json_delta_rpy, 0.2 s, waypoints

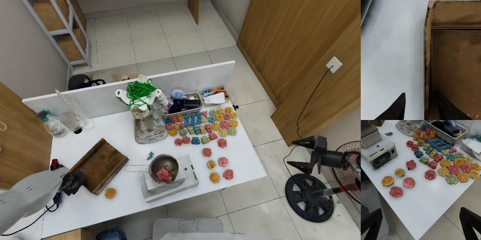R 396 -385 294, 39 73 -56, 88 -47 1, 89. L 323 547 48, 9 13 -99, 81 -59 -1, 36. Base. Head 0 60. Camera 160 59 964, 50 0 -87, 0 -100 0

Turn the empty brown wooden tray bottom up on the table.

{"right": {"position": {"x": 0.3, "y": 0.0, "z": 0.3}}, "left": {"position": {"x": 3.0, "y": 1.1, "z": 1.6}, "rotation": {"roll": 0.1, "pitch": -0.4, "yaw": 0.2}, "grip": 0.00}, "head": {"pan": 0.0, "tilt": 0.1}}
